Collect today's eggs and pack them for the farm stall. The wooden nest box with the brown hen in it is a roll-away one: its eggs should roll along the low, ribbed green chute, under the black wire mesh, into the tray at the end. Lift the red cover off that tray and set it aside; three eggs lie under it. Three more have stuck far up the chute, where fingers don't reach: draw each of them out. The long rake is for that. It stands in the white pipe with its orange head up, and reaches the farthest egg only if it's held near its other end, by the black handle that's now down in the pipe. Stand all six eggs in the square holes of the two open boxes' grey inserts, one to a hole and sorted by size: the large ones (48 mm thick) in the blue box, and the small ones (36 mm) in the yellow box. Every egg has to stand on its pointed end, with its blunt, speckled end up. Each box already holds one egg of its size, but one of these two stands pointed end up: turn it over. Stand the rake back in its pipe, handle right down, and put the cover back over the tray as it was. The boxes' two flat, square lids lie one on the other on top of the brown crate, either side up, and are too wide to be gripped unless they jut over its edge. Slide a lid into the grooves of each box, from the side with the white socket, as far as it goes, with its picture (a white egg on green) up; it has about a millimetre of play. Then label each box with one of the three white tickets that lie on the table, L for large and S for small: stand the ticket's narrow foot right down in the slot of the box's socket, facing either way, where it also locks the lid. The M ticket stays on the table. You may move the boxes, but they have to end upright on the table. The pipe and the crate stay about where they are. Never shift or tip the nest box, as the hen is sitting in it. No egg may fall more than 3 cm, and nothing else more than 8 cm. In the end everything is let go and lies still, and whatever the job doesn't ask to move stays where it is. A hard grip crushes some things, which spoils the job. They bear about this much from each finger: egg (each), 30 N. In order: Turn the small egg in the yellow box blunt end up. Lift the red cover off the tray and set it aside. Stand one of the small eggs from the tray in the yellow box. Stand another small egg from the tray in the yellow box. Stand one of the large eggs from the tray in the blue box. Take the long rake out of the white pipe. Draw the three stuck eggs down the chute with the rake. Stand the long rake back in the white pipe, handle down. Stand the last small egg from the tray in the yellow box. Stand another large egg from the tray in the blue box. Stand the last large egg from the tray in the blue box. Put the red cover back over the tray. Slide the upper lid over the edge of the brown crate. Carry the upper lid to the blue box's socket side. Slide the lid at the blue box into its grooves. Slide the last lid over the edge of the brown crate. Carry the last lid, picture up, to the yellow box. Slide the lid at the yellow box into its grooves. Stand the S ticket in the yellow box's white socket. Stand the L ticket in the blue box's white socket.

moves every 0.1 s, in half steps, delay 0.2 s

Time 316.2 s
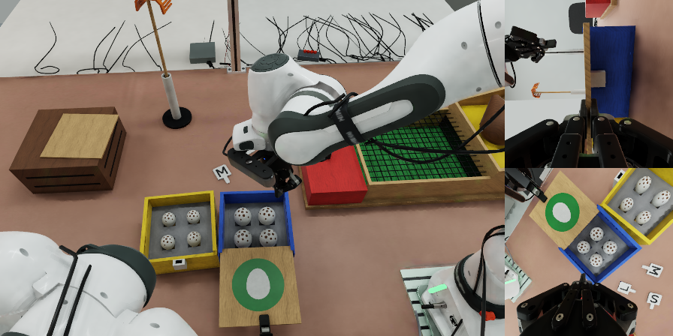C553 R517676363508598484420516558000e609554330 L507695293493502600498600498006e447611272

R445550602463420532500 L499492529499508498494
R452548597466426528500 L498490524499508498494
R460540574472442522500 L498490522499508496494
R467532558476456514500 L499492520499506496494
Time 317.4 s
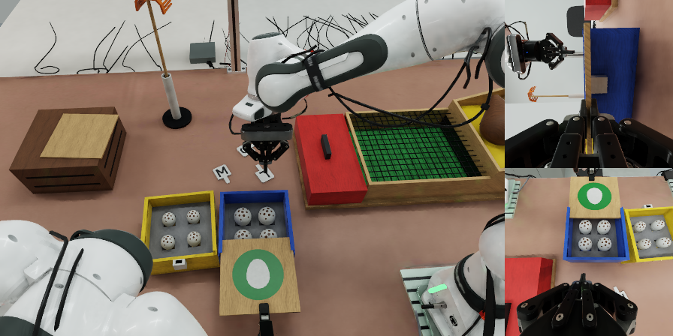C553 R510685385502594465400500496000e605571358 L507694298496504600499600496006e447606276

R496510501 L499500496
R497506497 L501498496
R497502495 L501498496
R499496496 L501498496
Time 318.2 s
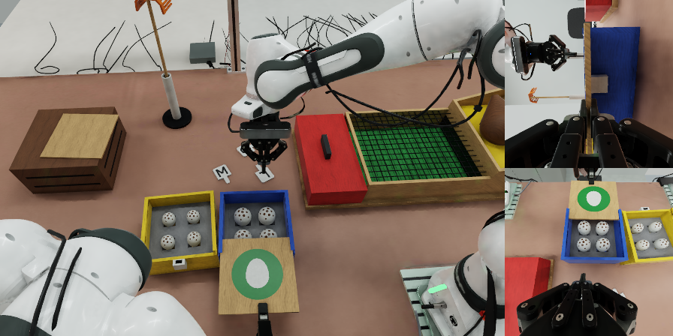C553 R508686385501592461400499497000e605574362 L506694298496503600499600497006e447606276

R506498501
R506498501
R506496500
R506498500
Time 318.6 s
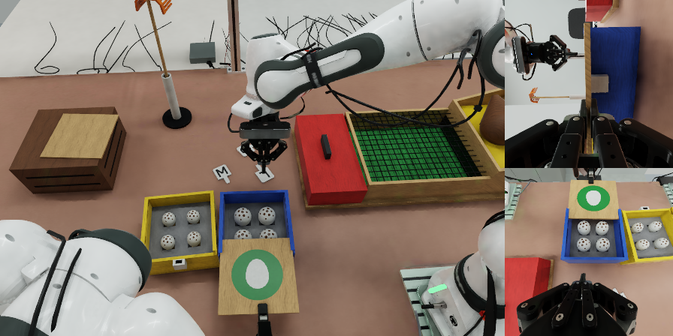C553 R508686386501592461400499497000e605573361 L506694297497503600499600497006e447606275

R504500499
R504502499 L502504500
R505504497 L500504500
R505504497 L500504500
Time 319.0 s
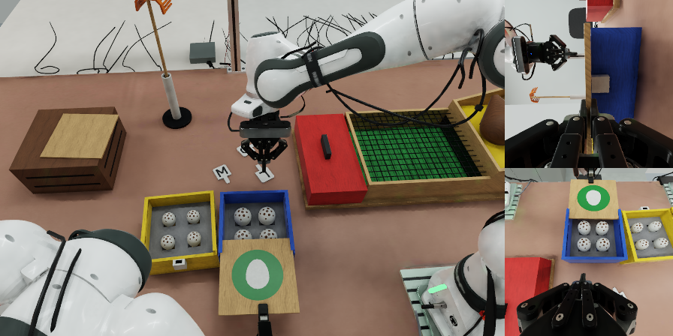C553 R508686386501592462400500497000e605573361 L507694297496503600499600497006e447606275

L500504500
L500504500
hold
R496500501
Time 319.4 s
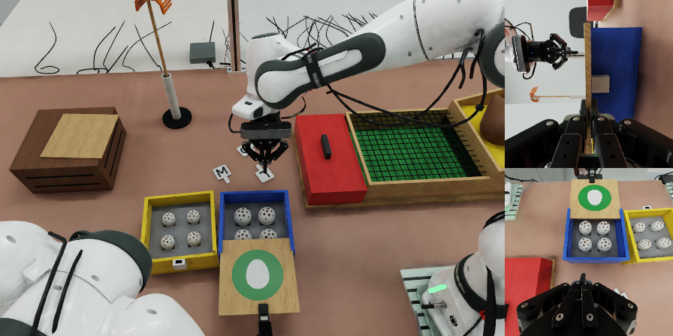C553 R509686385502592462400501497000e605573361 L507694297496502600499600498006e447606275

R496500501
R496500501
R496500501
R496506499 L500502500500500500524
R497510495 L500502500500500500524
R497522489 L500502500500500500524
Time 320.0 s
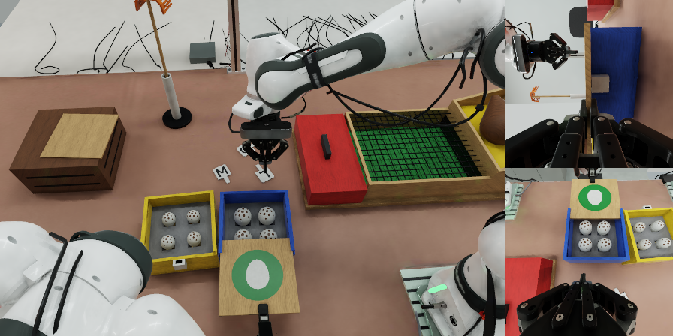C553 R509686386502593462400500497000e605573361 L507694297496502600499600498006e447606275

R498532483 L500502500500500500515
R497544479 L501500494
R498550477 L501500488
R496552474 L501500473
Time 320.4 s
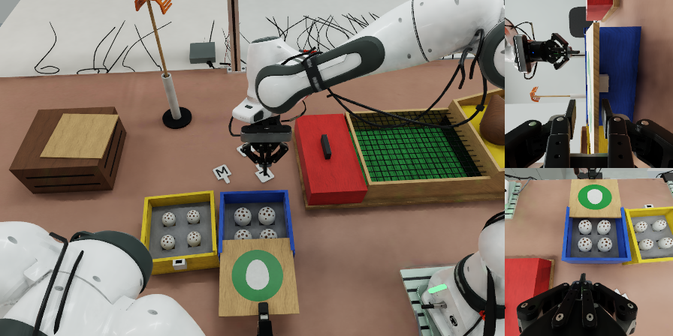C553 R510690384501593463400500497000e605573360 L507694297496502600499600498030e447607274

R494550476 L500500461
R492544475 L500500452
R491538479 L497500448
R490532481 L494500457
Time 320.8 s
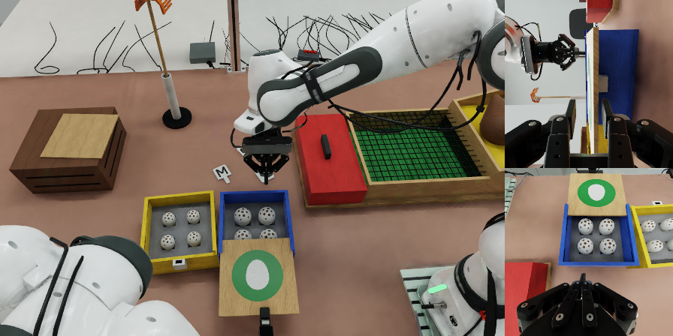C553 R510695380501593463400500497000e604573360 L508694293497502600499600498030e447608272

R490526483 L492502467
R491522487 L490504483498494501500
R490520491 L489504495496494501500
R491516496 L489504501496494501500
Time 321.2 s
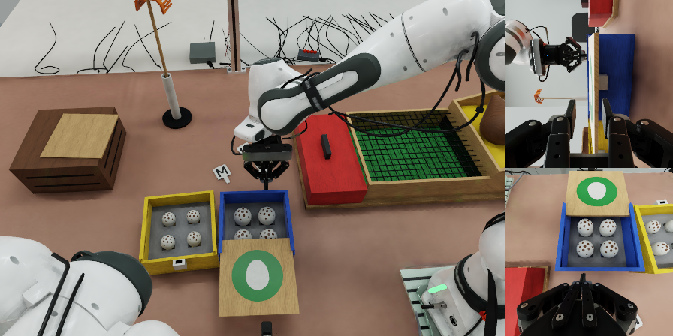C553 R510698377501593463400500497000e604573360 L508694287499501600499600499030e446610269

R490514498 L487502503496494501500
R490514498 L484504504498494500470
R490514498 L482506506498494500470
R490512498 L479508509500496498470
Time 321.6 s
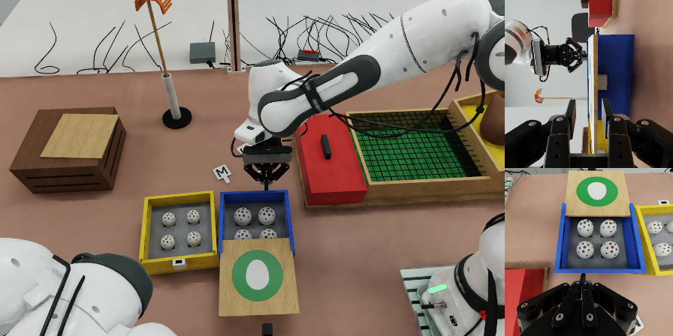C553 R510698377501593463400500497000e603573361 L508694287498501600498600499023e446610268

R490512498 L474512512501496496484
R490508498 L474512514
R490502499 L472512513501498494500
R491498502 L477506511
